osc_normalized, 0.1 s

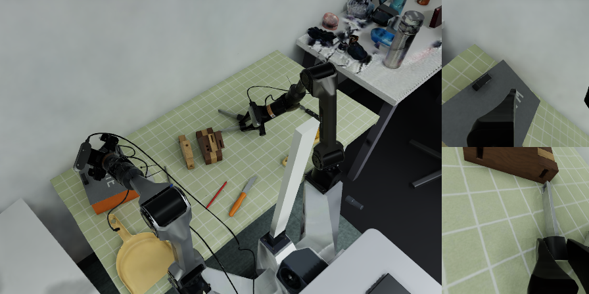R 365 -247 23, 50 57 -65, 87 -37 34, 28. L 468 302 208, 86 1 -51, 35 -75 57, 86. Camera -321 443 1147, 47 -39 -79, -64 -77 0

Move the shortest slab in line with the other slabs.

[0.000, 0.000, 0.000, 0.000, 0.000, 0.000, 0.67, -0.014, -0.050, -0.031, -0.049, 0.045, -0.008, -0.74]
